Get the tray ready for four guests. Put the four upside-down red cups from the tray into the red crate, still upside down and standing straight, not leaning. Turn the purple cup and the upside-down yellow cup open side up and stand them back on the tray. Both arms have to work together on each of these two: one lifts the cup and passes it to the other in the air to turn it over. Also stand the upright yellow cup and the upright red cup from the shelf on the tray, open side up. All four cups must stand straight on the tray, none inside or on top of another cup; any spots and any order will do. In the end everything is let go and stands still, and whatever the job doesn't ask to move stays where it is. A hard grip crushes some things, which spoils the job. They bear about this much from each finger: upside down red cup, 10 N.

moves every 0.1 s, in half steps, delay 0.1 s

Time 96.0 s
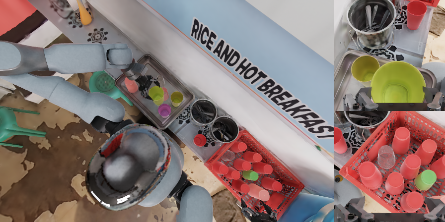C577 R587703195507592540598500482091e504636121 L482718322545586476452500412078e373611314

L447594517501498506500
L462610510501498506500
L480614501
L487610498
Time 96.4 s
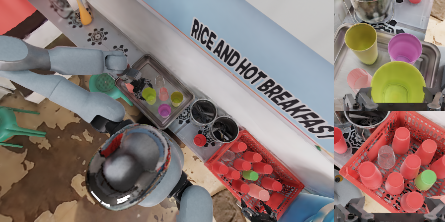C577 R587703195507592540598500482091e504636121 L472734326542588479453501412078e374611316

L494590498
L496570499
L496550502
L496540502
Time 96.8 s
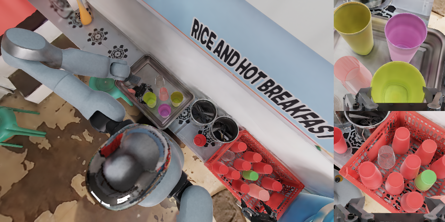C577 R587703195507592540598500482091e504636121 L471754325542588478453500412078e376622330

L498522503
L496508502
L498502503
L498502503
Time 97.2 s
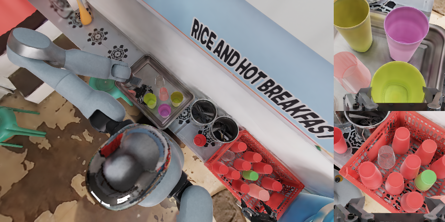C577 R587703195507592540598500482091e504636121 L471757325541588478453500412078e376625332

L498502503
hold
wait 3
L500500500500500500515
L500500500500500500515
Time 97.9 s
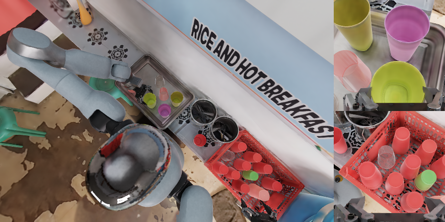C577 R587703195507592540598500482092e504636121 L471757326541588478453500412079e377625332

L500500500500500500512
hold
hold
hold
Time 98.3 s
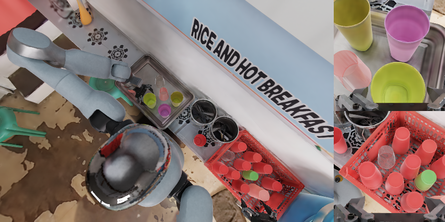C577 R587703195507592540598500482092e504636121 L471757326541588478453500412092e376624332

hold
L501484498
L501468498
L517446485499504497500
L531434473498508496500
L557452449496516492500
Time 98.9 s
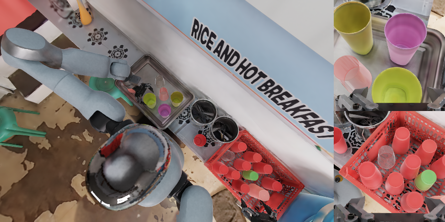C577 R587703195507592540598500482092e504636121 L471752325541588478453500412092e376621329

L574474434494522491500
L589488416492526490500
L594492412492524490500
L598494407492522490500
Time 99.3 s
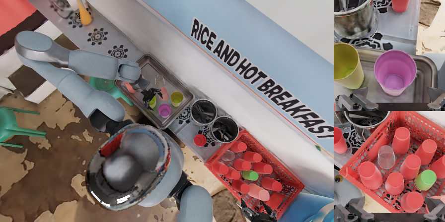C577 R587703195507592540598500482092e504636121 L487746312541585468440499420092e377638337

L598494407496518492500
L580490426494510491500
L561488443496506492500
L529498476505500503500e564446556
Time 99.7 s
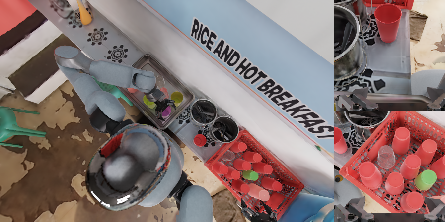C577 R587703195507592540598500482092e504636121 L504745296543581460432499426092e386672349

L549500453506500509500e657372603
L576504431513482516500e760334622
L594516416520466524500e854330616
L590542426529452532500e896348580
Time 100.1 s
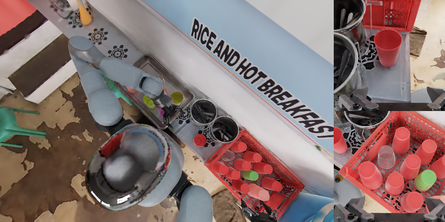C577 R587703195507592540598500482092e504636121 L517740283547576455434497425092e404668359

L582568444536442539500e912374525
L570580458539442539500e886402478
L566580468537444535500e846434441
L547566477532454527500e764458429
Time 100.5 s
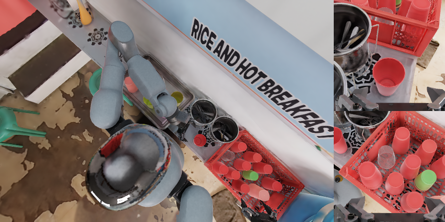C577 R587703195507592540598500482092e504636121 L534742267548581467453493412092e449658367

L534542482523470516500e671482435
L518512488508492503500
L510498500
hold
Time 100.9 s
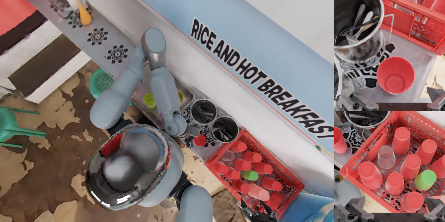C577 R587703195507592540598500482092e504636121 L539749264544589486469500405092e480654358

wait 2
L511514495
L521532495
L530558491
L536572490
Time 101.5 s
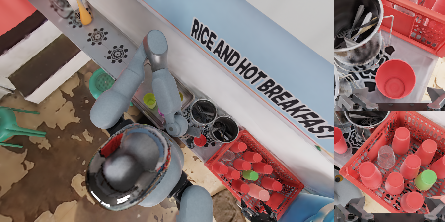C577 R587703195507592540598500482092e504636121 L542753263545588485469500405092e482657357

L529562493
L521546497e510544490
L511522498e501530496
L503508499
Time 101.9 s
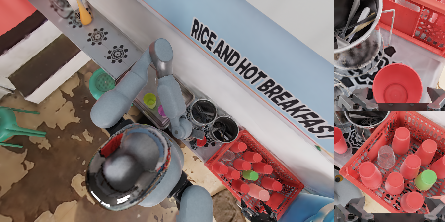C577 R587703195507592540598500482092e504636121 L547764262544589485469500405092e486665354

hold
hold
hold
L503500499500500500478
L503502499500500500478
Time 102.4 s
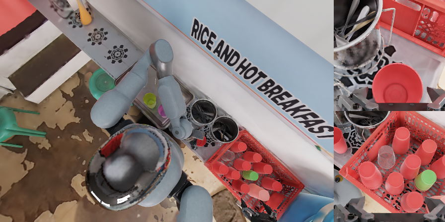C577 R587703195507592540598500482092e504636121 L548764262544589486469500405089e486666354

L501502498500500500483
hold
hold
hold
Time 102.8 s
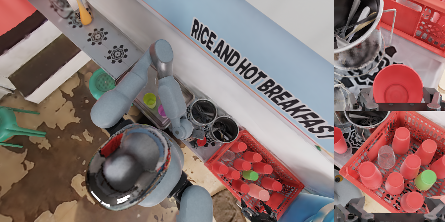C577 R587703195507592540598500482092e504636121 L548764262544589486469500405073e487666354

L498486499
L498470499500500500507
L500440500
L500420500
L503398499
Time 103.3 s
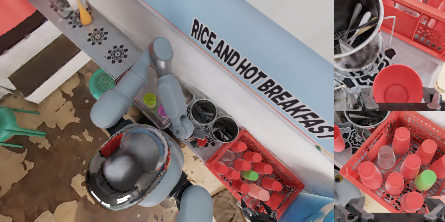C577 R587703195507592540598500482092e504636121 L547757262543589486470500405073e486661355

L503386499
L503394499
L503408499
L500438500
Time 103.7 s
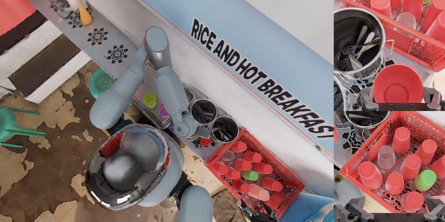C577 R587703195507592540598500482092e504636121 L548737262544589486470499405073e484649356

L503456502
L499480502
L502490501e497478498
Le497482498
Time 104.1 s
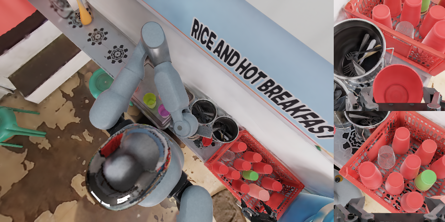C577 R587703195507592540598500482092e504636121 L548729262544588486469500405073e482644356

hold
L496502502
hold
hold
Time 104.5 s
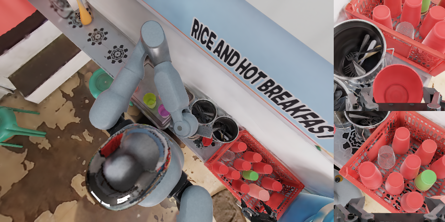C577 R587703195507592540598500482092e504636121 L548729262544588486469500405073e482642356

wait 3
L487498513498504499500
L475496526498510496500
L452494549496518492500
L433492563494522491500e333500556
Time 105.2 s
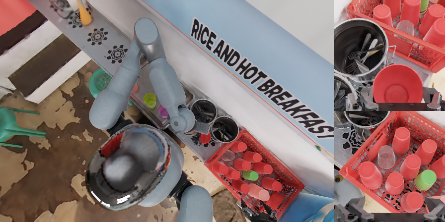C577 R587703195507592540598500482092e504636121 L545728266546587482464500407073e471642360

L413492581494526491500e280484541
L406488591495532489500
L402492598494530491500
L399492601494532491500e254518448
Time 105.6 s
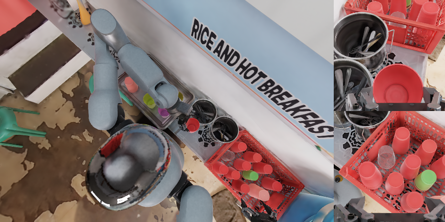C577 R587703195507592540598500482092e504636121 L530726281548582469446500416073e431642366

L394498609496528495500e274552430
L388500617498524499500e300578417
L389502623501510503500e327598406
L394504623503498507500e358606400
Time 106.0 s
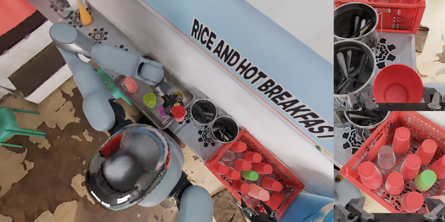C577 R587703195507592540598500482092e504636121 L511725299544580459431500427073e393649354

L408500614504488505500
L415498607505486506500
L416498605505482506500
L419496607507480505500
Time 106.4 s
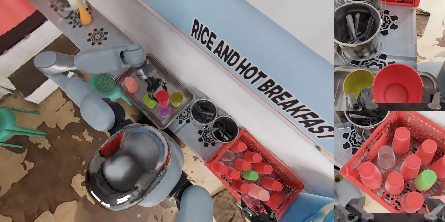C577 R587703195507592540598500482092e504636121 L490726321541584464436498424073e371666335

L415498607505478506500e455504431
L413500605506476509500e461476440
L421522594506478509500
L434540579505482506500
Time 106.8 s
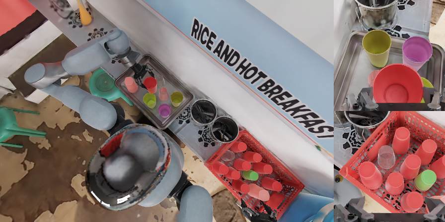C577 R587703195507592540598500482092e504636121 L473726341542587473447499415073e363668322

L458576547502488504500e484464477
L476604527501492503500e492450494
L485616507
L492616502
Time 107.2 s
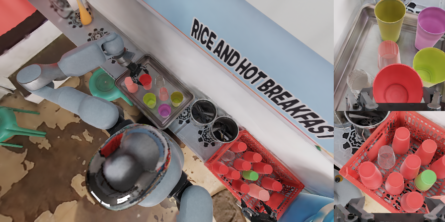C577 R587703195507592540598500482092e504636121 L466742350542588478453501412073e360663318

L494598498
L493578500e514478529
L495554504e512480525
L493544500
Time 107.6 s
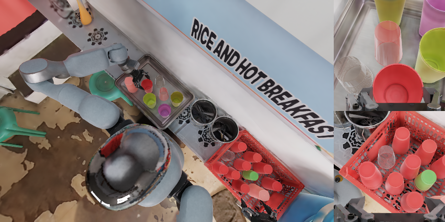C577 R587703195507592540598500482092e504636121 L466759350542588478453500412073e362660323

L496524502
L494510501
L498502503
hold
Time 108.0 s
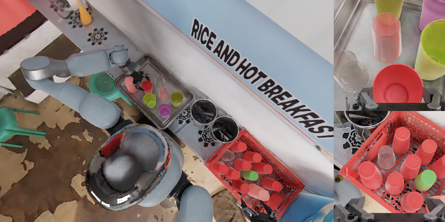C577 R587703195507592540598500482092e504636121 L466763350541588478453499412073e363659325

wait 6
L502500501500500500514
L502500501500500500513
L500500500500500500510
hold
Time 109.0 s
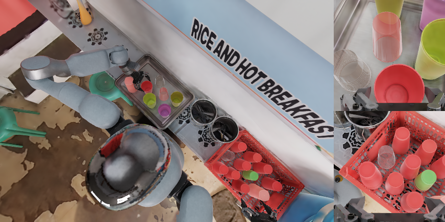C577 R587703195507592540598500482092e504636121 L466764350541588478453499412084e363659325

hold
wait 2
L498484503
L497466505499500497500
L495436511
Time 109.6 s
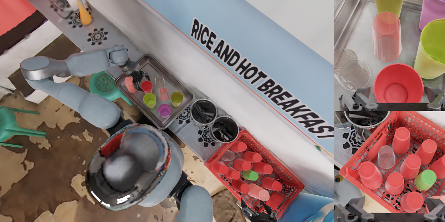C577 R587703195507592540598500482092e504636121 L465762350541588477454499411085e363659324

L491416513499502494500
L491404520498502492500
L486402524498500492500e486488474
L484424530498498492500e491482482
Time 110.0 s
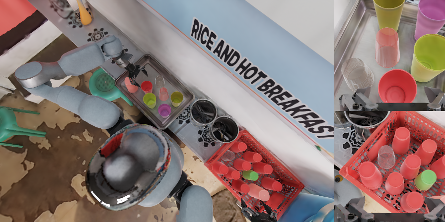C577 R587703195507592540598500482092e504636121 L463745352544586475453499412085e360660318

L479450527497500493500
L470484533494500491500
L465506544495498487500
L466518540495496489500e502480504
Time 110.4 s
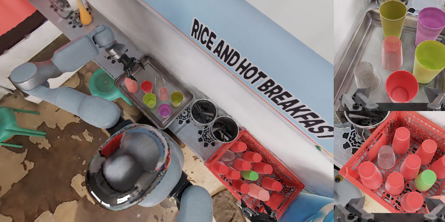C577 R587703195507592540598500482092e504636121 L459737358550582473452500412085e359658316

L472518530495498494500e505476511
L484512516
L493504507
hold
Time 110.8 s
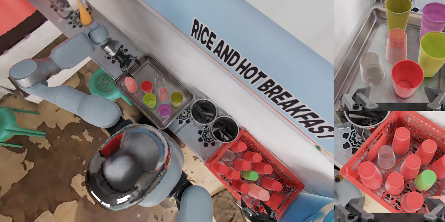C577 R587703195507592540598500482092e504636121 L454739363554579471453500412085e359655317

hold
hold
hold
hold
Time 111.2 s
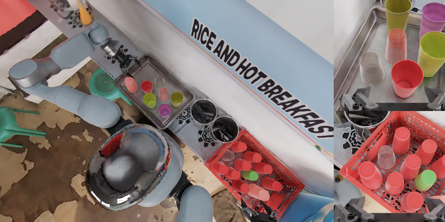C577 R587703195507592540598500482092e504636121 L454739363554579471453500412085e359655317

hold
hold
hold
hold
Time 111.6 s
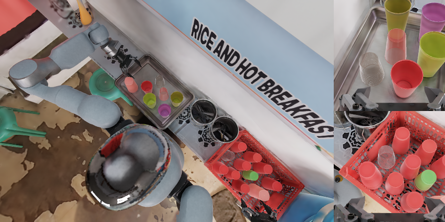C577 R587703195507592540598500482092e504636121 L454739363554579471453500412085e359655317

hold
hold
hold
hold
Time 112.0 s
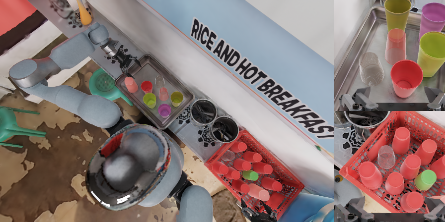C577 R587703195507592540598500482092e504636121 L454739363554579471453500412085e359655317

done
